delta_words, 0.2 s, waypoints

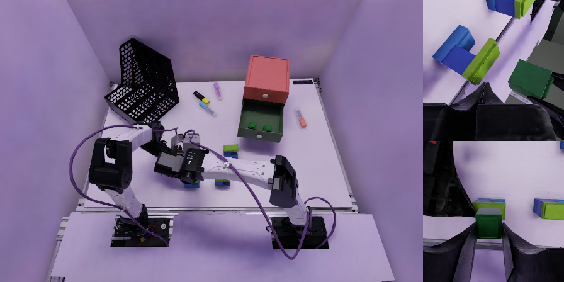R -98 803 359, -7 78 62, 100 7 3, 31. L -135 863 371, 77 57 -27, 55 -82 -18, 0. Camera 952, -2 86 52, 100 2 0

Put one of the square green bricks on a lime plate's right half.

R right 4 down 27 tipaway 1 cw 2 tipright 3 close 13 L right 0 tipaway 0
